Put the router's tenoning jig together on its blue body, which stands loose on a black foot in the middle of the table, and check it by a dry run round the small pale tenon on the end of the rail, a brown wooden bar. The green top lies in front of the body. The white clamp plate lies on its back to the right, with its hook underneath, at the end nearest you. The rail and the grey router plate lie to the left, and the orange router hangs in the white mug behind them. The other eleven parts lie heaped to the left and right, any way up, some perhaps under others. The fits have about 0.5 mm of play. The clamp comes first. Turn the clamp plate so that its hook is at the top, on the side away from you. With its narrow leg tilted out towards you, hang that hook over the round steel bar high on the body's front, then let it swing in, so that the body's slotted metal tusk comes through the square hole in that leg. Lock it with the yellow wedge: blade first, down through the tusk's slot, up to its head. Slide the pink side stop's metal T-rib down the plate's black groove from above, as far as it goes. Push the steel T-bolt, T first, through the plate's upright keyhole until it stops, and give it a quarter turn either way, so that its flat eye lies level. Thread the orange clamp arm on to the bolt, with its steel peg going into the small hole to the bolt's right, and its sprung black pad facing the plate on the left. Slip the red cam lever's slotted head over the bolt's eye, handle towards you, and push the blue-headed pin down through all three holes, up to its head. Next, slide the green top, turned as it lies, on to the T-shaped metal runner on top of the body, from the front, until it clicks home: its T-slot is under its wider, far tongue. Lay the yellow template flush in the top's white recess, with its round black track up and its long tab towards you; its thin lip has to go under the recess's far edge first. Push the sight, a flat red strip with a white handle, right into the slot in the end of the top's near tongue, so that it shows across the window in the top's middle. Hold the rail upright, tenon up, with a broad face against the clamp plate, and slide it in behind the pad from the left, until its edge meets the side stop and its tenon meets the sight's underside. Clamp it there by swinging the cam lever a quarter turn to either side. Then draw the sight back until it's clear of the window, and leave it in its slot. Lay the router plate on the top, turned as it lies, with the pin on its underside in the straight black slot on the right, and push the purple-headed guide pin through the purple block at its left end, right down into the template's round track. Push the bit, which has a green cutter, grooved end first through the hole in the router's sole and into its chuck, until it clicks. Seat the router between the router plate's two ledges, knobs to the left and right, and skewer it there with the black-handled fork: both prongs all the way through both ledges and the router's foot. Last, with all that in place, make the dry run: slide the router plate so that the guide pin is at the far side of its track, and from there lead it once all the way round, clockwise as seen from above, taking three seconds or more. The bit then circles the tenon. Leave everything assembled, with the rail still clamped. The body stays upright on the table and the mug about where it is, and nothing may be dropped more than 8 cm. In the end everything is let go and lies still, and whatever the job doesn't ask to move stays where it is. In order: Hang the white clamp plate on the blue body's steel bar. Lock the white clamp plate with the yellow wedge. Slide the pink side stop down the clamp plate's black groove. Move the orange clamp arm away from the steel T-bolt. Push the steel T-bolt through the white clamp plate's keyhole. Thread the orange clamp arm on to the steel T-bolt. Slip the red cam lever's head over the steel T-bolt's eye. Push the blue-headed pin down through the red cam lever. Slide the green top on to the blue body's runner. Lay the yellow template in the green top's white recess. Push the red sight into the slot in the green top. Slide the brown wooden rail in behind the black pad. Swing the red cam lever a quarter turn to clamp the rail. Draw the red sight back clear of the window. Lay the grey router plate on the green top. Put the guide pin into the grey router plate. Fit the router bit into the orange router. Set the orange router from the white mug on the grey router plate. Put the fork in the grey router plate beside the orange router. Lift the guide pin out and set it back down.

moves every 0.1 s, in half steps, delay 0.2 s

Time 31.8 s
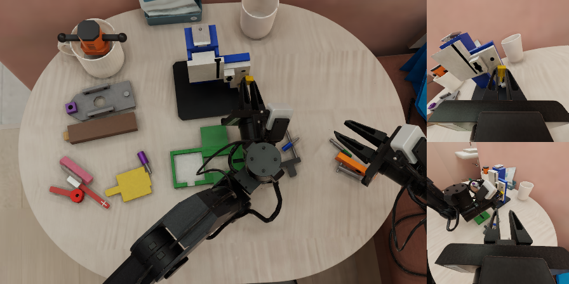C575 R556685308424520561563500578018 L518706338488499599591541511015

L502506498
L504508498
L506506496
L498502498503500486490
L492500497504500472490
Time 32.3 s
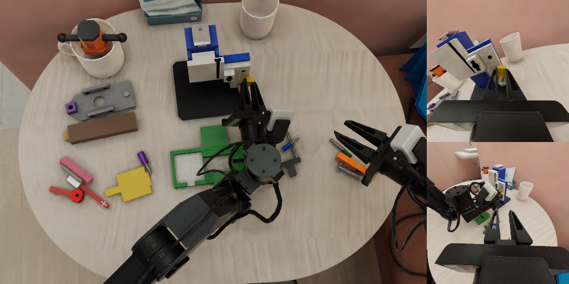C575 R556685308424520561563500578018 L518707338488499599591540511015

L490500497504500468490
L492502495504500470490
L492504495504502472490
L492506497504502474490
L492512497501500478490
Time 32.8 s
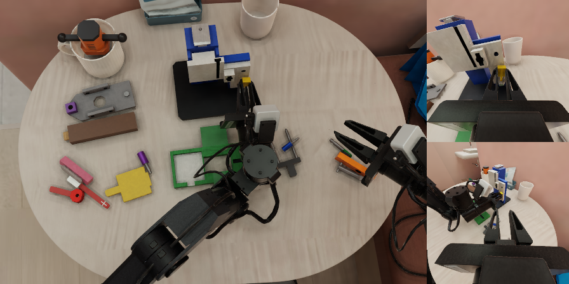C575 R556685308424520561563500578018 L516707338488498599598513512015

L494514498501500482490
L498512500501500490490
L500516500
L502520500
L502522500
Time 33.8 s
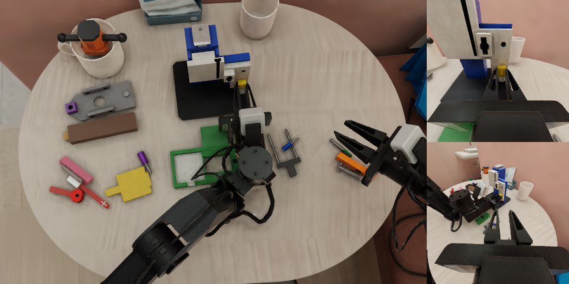C575 R556685308424520561563500578018 L515711338488498599599499512015

L500504498
L502504498
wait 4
L500502500500500502515
L500502500500500502515
L500502500500500500511
L500494500
L500492500
L500494500
L500496500
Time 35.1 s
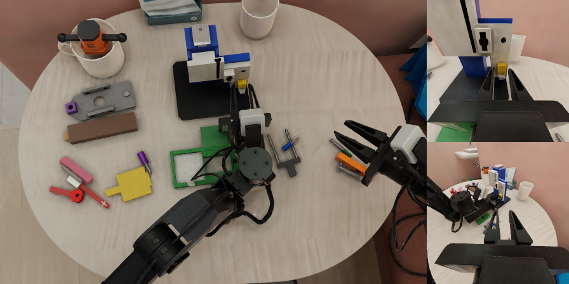C575 R556685308424520561563500578018 L515712338488498599599500512028

L501496484
L502496470
L501496458498500504500
L495498454495500508500
L465498458487504521500
L436498462480508535500
L406496462469510544540
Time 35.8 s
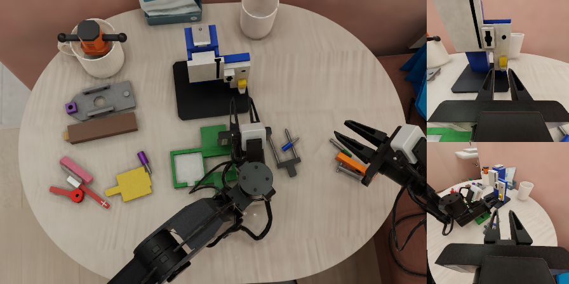C575 R556685308424520561563500578018 L514713329490502599599507510028

L388498459461510546540
L377500454453512545540
L375502450449514541531
L373502448448512533519
L377502448446512525507
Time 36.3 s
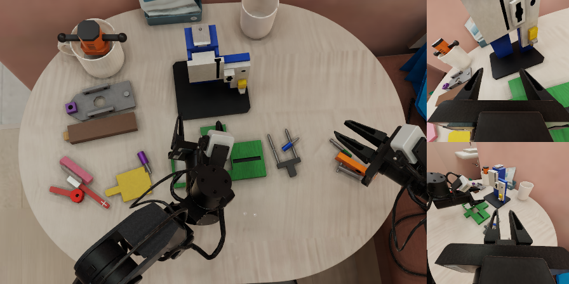C575 R556685308424520561563500578018 L489713319496534594589544488087

L381500450447512517500
L385498452449510509500
L387496453450510501500
L387496455450508495500
L386492459453504487500
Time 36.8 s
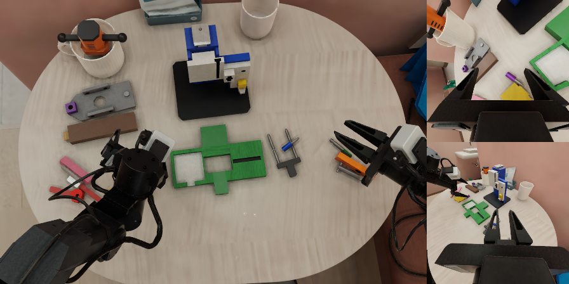C575 R556685308424520561563500578018 L461716305501574567578541454094

L388492459455504481500
L400492465463500480500
L412494470469496478500
L439498480479496483500
L455502489487496487500
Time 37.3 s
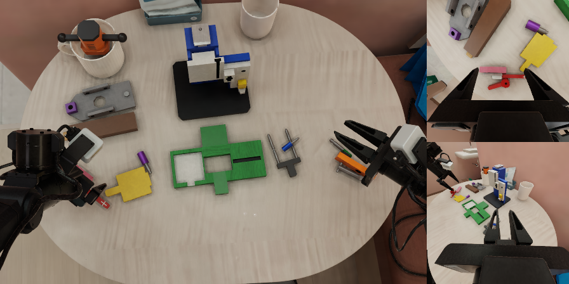C575 R556685308424520561563500578018 L437715294518592535578508438094

L480510495493500491500
L488516499
L500514502
L504512502
L504508500
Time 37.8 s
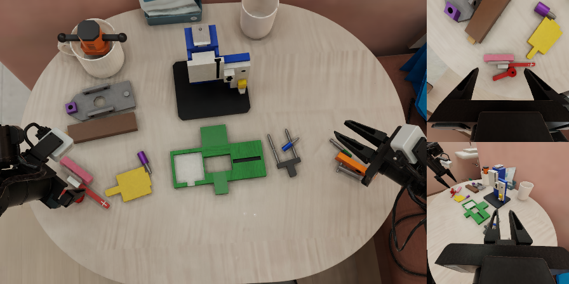C575 R556685308424520561563500578018 L431716293523593530580500440094

L502506500
hold
hold
hold
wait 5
L503518514498498502500
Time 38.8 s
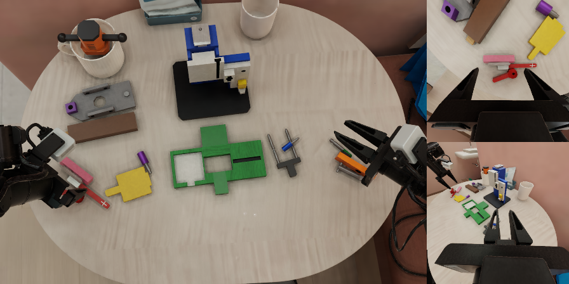C575 R556685308424520561563500578018 L432718293523593530580500440094

L506536530
L507540522
L505532512
L504520506
L502514504
L500512502
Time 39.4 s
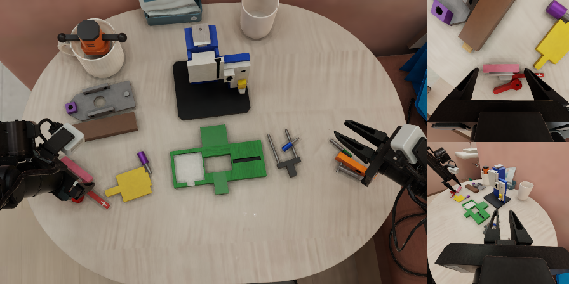C575 R556685308424520561563500578018 L434725297523593530580499440094

L498508502
L498504500
hold
L498500500500500502460
L498500500500500502460
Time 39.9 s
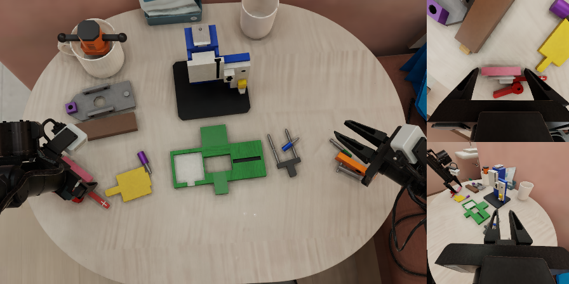C575 R556685308424520561563500578018 L434727298523593529580499440094

L498500500500498502460
L498500500500498502460
L498500500500500502460
L498500500500500502460
hold
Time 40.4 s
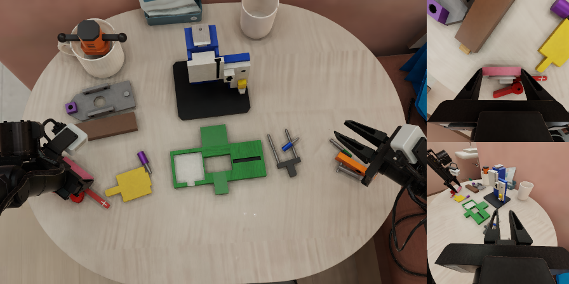C575 R556685308424520561563500578018 L434727298522593529580500440073

hold
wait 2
R492496495496500502510 L498484500
R486492493490500503510 L500470502
R477486488484498503505 L512456503504506496490
R471482484482498505500 L524444508511512493490
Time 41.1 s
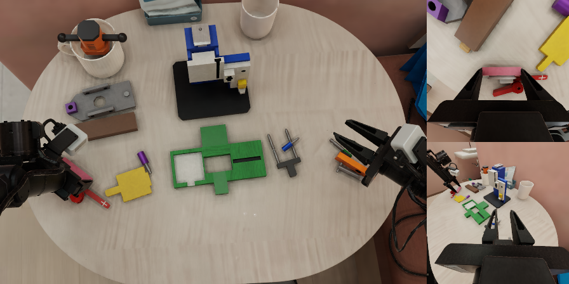C575 R555685307424523561563505577027 L433725297521594527580499440073

R460474475474498506500 L558446506521528487490
R452472469465498508500 L586450506531540484490
R446464464463496508500 L606454501537550482490
R444464462462496506500 L615458495539554481490
R446466464466498502500 L617456496539556481490
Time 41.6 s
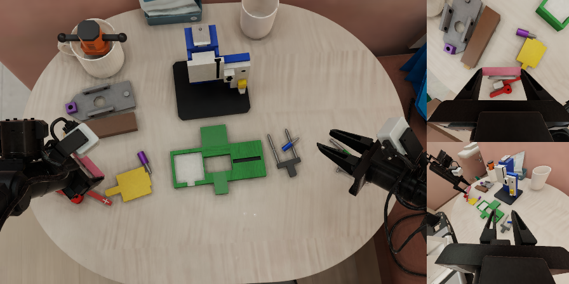C575 R546682301422535552562531572027 L448714298538585538563507422073

R450468469470498500500 L615456495539556481490
R459478479478498501500 L615456495541554479490
R469488490486500499500 L613460495541554479490
R476498498494500500500 L613460495541554481490
R480502503 L612460497541554481490
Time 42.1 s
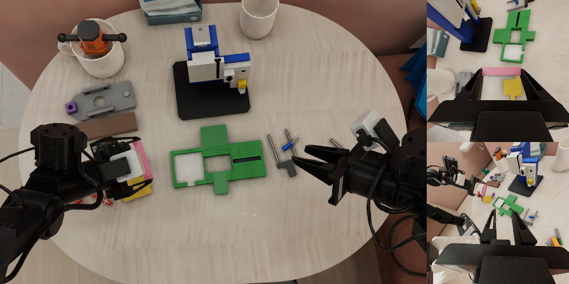C575 R536677294422546542562548562027 L476703298569561539523532408073

R486508505 L612458497541554479490
R488508505 L610454499544552477490
R492504503 L608458497544550477490
R496502502 L607460495541550479490
L594464496537544480490
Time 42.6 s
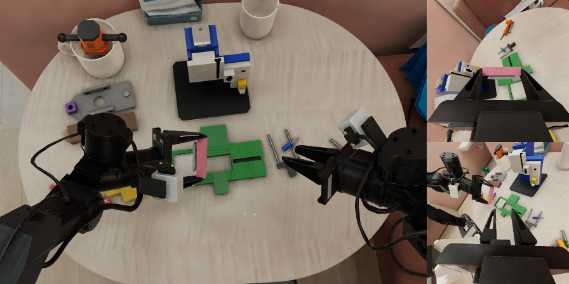C575 R533677295422547541562549562027 L503693297591535520492564423073

L582466497533538480490
L562472498527530484490
L548478497519524487490
L532484498513516491490
L524488498511512493490
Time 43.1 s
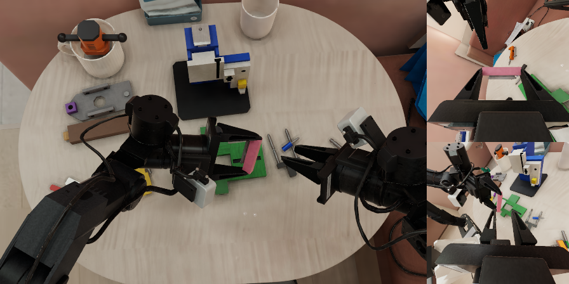C575 R533677295422547541562549562027 L521687297598520499482582446073

L516490495506510494490
L512490497504508494490
L506492496504506496490
L504496496
L502496494
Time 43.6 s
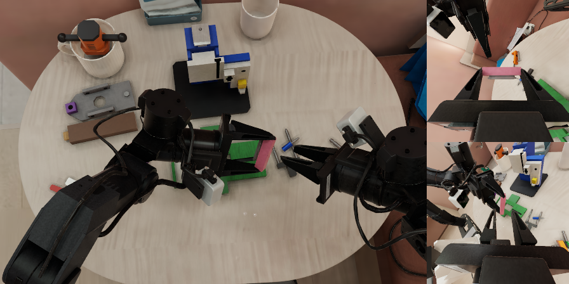C575 R532677295422547541562549562027 L524685297598517495482586451073

L502496494
L502496496
L502496498
hold
hold
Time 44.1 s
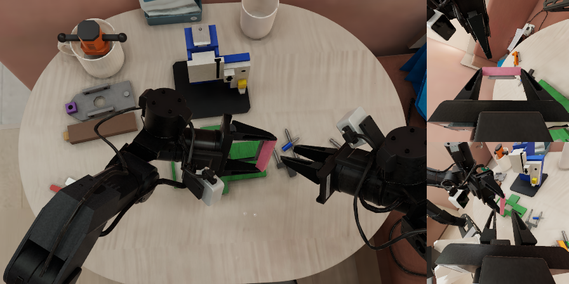C575 R532677295422547541562549562027 L524685296598517494483586452073

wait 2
R481504513502498498500
R462508524
R461514521
R471518514
R481514509
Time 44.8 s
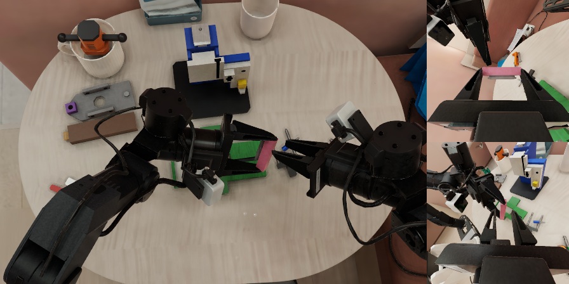C575 R527678298422547541562548563027 L525685296598516493482586452073

R488508507
R492504505
R494502504
hold
hold
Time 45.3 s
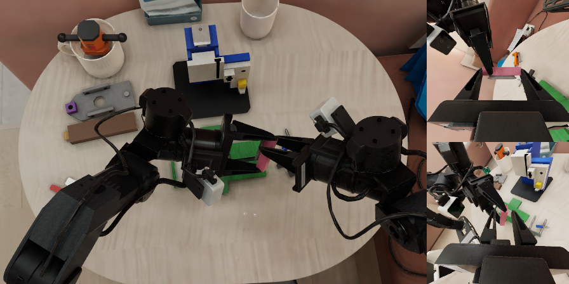C575 R524681300422547541562548562027 L525685296598516493482586452073

R500500500502498500473
R500500500502498500473
R500500500500500500487
R500500500500500500490
R500500500500498500490
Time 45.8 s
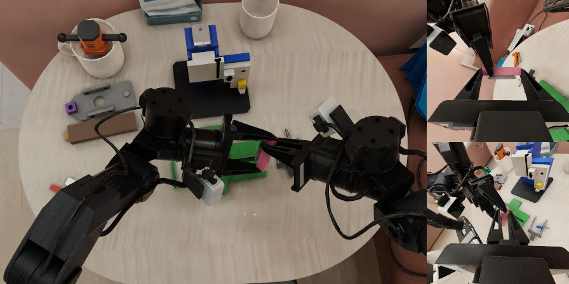C575 R524681300422547541562548563011 L525685296598516493482586452073

R502500500500500500490
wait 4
L500500500500500500515
L500500500500500500515
L500500500500500500512
hold
hold
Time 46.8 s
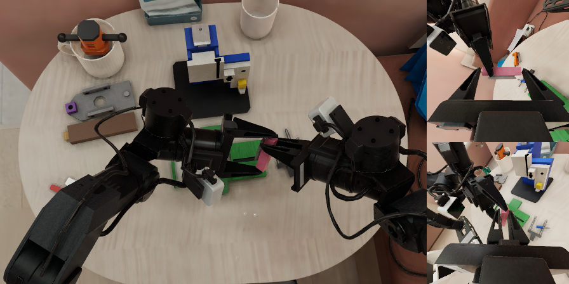C575 R524681300422547541561548563011 L525685296598516493482586452087

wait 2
L484498501
L470498502498498500500
L452496505496496502500
L439490506496494502500
R496500506502504498490 L423490507484480503500
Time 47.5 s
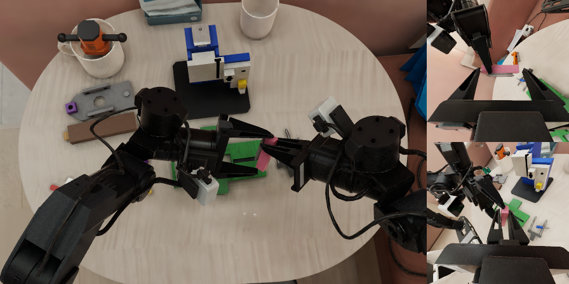C575 R524681300422547541561548563011 L520685296598517493482586452087

R491500511504508494490 L412494504472466506500
R483494521507512490490 L406498502464456504500
R478490529509516487490 L404500498458450501500
R467486542515522483490 L404504494458446497500
R461484550519528481490 L404504494458446493500
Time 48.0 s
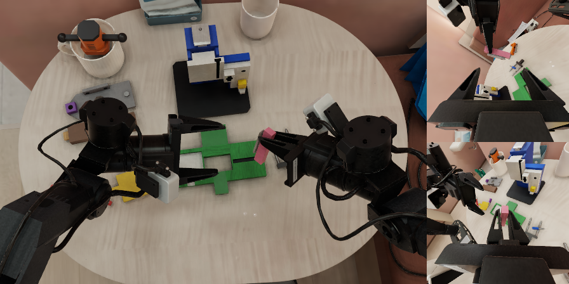C575 R522680304430550551571540559011 L500684298596521516498568427087

R452484557523532481490 L406504494461446487500
R448482561523536479490 L404504494461446485500
R444484560523538481490 L406504492463448482500
R442484562525538482490 L406500494465446478500
R448488557523534483490 L414502494470450476500
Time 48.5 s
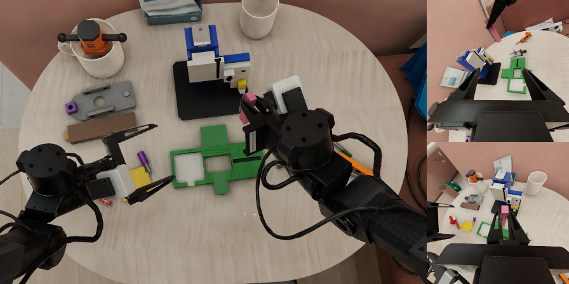C575 R514674320461546580592514536012 L477685297583523551542534416087

R451492551521530487490 L420502493474454474500
R465500542515522491490 L436502494481462479500
R474510532508512495490 L450502495487470485500
R486514525502506498490 L464500496493480489500
R493512522 L472498496495486492500
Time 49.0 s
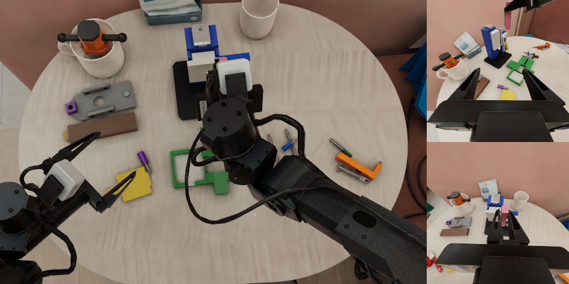C575 R505672331486534593599501514012 L460685297564522573574505433087

R497508516 L484500499496492496500
R501504514 L492498499
R499502508 L496498500
R500502504 L496498500
L496498500
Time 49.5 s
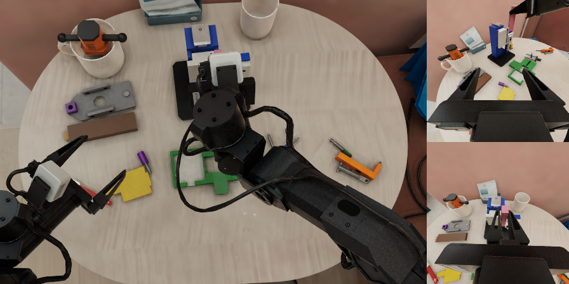C575 R504673334487534593599501513012 L458685296561522576578501437087

L496498500
hold
hold
hold
hold
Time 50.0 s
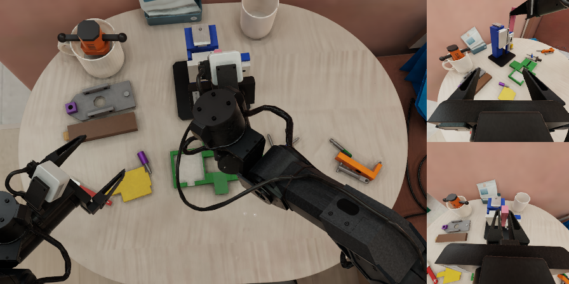C575 R504673335487534593599501513012 L457685296561522576578501438087

R502502504500500500508
R501504508
R503506512498502498500
R503508512
R501508508
R500508504
R498508500
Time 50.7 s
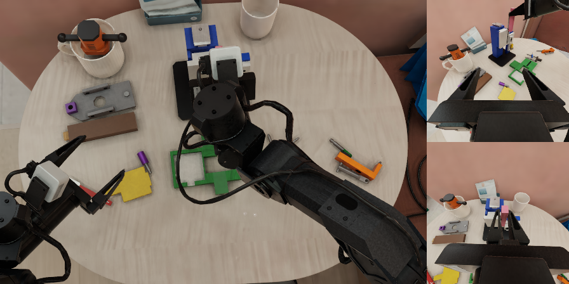C575 R504675337488535593599500512012 L457685296561522576578501438087

R500506500
R500506500
R500506500
R500506502
R500506502
